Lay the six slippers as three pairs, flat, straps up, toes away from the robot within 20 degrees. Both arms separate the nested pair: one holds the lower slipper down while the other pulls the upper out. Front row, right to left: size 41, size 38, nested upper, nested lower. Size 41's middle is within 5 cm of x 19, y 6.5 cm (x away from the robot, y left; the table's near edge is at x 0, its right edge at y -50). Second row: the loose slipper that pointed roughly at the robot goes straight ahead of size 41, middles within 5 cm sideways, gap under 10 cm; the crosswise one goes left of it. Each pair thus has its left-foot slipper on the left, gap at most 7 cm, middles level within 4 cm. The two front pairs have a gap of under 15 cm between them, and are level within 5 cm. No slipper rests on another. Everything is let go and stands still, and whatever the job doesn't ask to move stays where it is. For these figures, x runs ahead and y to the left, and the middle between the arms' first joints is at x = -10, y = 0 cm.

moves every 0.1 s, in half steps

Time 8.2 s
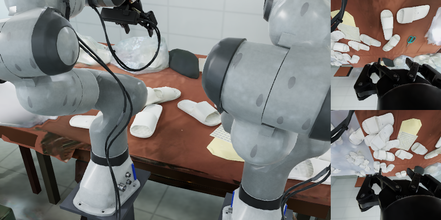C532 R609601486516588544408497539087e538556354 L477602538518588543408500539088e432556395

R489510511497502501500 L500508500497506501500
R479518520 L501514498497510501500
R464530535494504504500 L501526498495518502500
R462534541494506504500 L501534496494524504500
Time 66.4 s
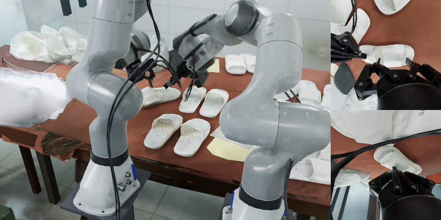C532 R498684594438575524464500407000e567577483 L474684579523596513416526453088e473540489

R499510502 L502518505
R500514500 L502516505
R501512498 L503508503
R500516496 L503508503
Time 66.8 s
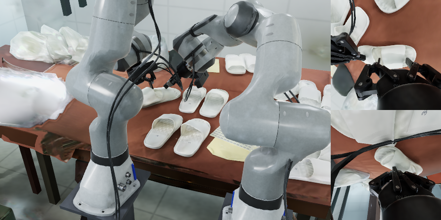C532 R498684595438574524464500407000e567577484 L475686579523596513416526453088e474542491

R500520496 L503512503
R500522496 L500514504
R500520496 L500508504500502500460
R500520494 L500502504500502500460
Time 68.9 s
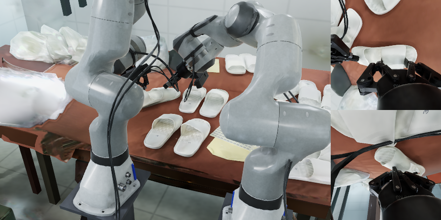C532 R497685595437574524464500407001e568578484 L467688574524596512416527454070e471540490

R503526493 L444498458
R503526493 L441492459
R503526493 L443486460
R503526493 L453464466
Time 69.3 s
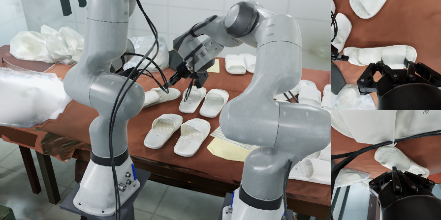C532 R497685595437574524464500407001e568578484 L456687566523596512415526454069e465538487

R503526493 L464454472
R503526493 L480462485
R503502493 L492472493
R503478493 L500472500
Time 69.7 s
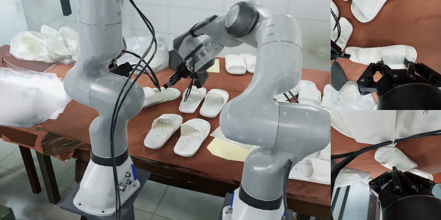C532 R497684595437574524464500407001e568578484 L451680562523596513415526454069e458533478

R503472493 L502474501
R501470496 L499488497
R501486496
R503490497
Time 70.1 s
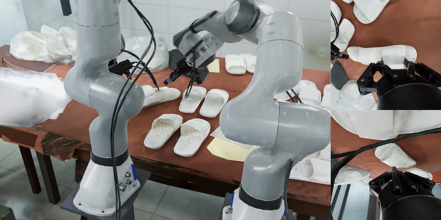C532 R498680595438574524464500407001e568574482 L451678562523596512415526454069e456532475

R501484496 L500498504
R501482496
R502490494
R501496496
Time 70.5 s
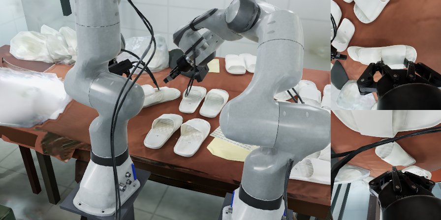C532 R498677595438574524464500407001e568573481 L451677562523596513415527454069e456532475

R501498496
R501498496
hold
hold
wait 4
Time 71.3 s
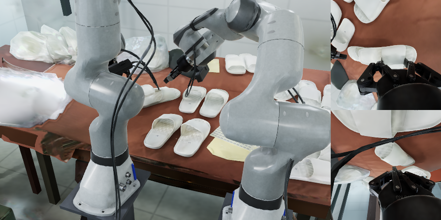C532 R498677594438574524464500407001e568572481 L451677562523596513415527454069e456532475

R505476498498500499540 L501492496500508500490
R510452497499500497540 L504484495500518500490
R527438487497500492540 L506480491500526500490
R541448480494500487540 L506486490500532500490
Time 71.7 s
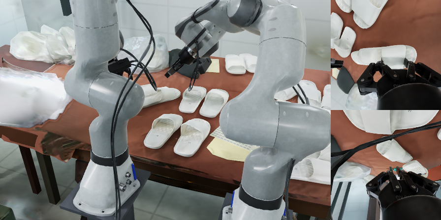C532 R501667593440577523464500407024e567566477 L452675561525596510409526468069e454532473

R533472483494500487540 L504494491500522500490
R536480484495500485540 L506494491498524499490
R548484478492500482540 L507494488500534500490
R563482472491502479540 L507494488498536499490
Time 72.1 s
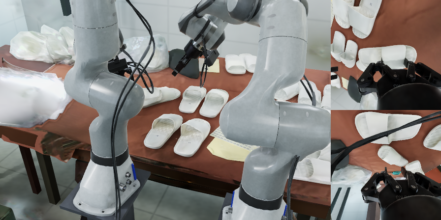C532 R511662589450584519464500407058e566558472 L454674560526596504404526489069e454532472

R563482472491500479534 L505494487500536500490
R561496473492500477525 L505496487498538499490
R561500473492500477517 L507496488498538499490
R562498473492500477508 L506498490498536499490
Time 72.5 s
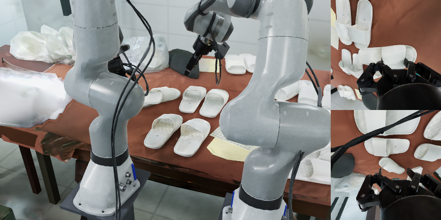C532 R523661583462591514464500407087e565553467 L456673557527596497405527513069e454532472

R563498472492500477500 L506500490499536502490
R562500473492500477500 L507500488499538502490
R563500472492500477500 L507500488499538502490
R563500472492500477500 L507498488498536499490
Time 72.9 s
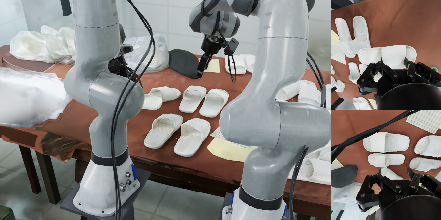C532 R539661576479598507464500407088e564549463 L458673555524597489413526543069e455532473

R562500473492500477500 L507500488498536499490
R560500474492500477500 L506500490500536500490
R560500474492500477500 L506500490499538502490
R549498479494500483500 L507498488499538502490
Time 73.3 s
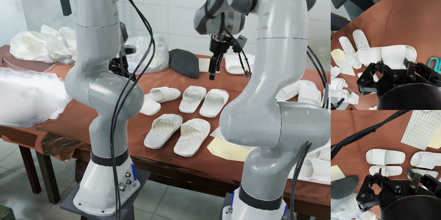C532 R552661571495600501464499407088e564547460 L460674553520597483429526565069e456532474

R538498485494500487500 L507498488499536502490
R518498492497500492500 L507500488500536500490
R504500500 L505500487498538499490
L507498488497538501490
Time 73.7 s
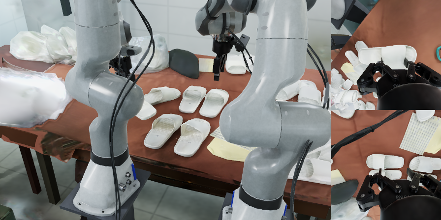C532 R555661569500600499464499407088e564546460 L461674550514596478451526583069e457532474

L506498490499536502490
L506498490499536502490
L505500487500536500490
L505498487500538500490
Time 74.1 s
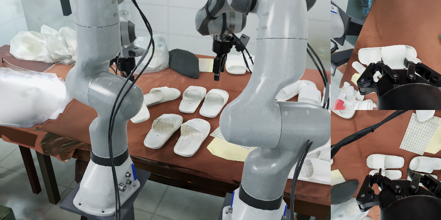C532 R556661569500600499464499407088e563546460 L463674549507597475476526593069e458532474

L508498486500538500490
L506500485499536502490
L505502487499536502490
L505504487499538502490
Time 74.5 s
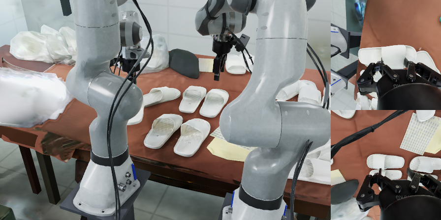C532 R556661569500600499464499407088e563546460 L465674546500596474503526596069e459532474

L507506488500536500490
L506510490500536500490
L504514489500538500490
L504522489501538503490
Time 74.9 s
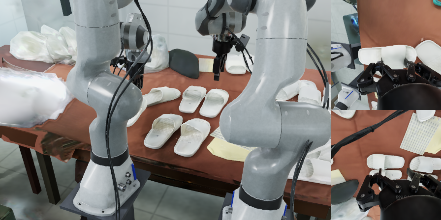C532 R556661569500600499464499407088e563546460 L467677544492596475530526592069e461532474

L506530490501536503490
L504538491500526500490
L501538496500514500490
L501532498500508500490
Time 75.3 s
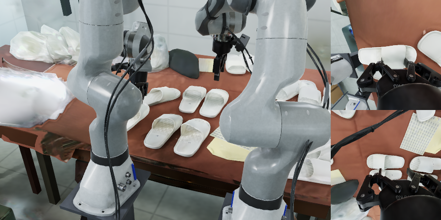C532 R556661569500600499464499407088e563546460 L467684543488596477545527585069e465534478

L503520499
L501514498
L498514499
L498516499
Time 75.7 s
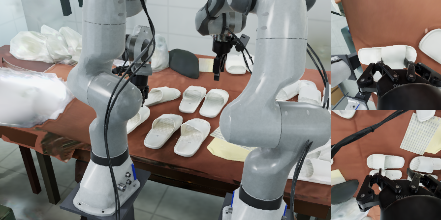C532 R556661569500600499464499407088e563546460 L468687542487596477546527585069e467535480

L500516500
L500514500
L500514500
L500512500
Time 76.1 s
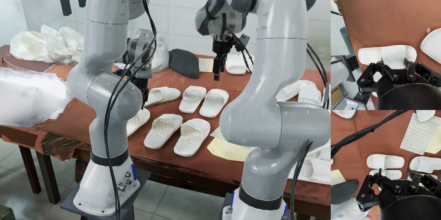C532 R556661569500600499464499407088e563546460 L468690542487596477546527585069e469536482

L500506500
hold
hold
hold
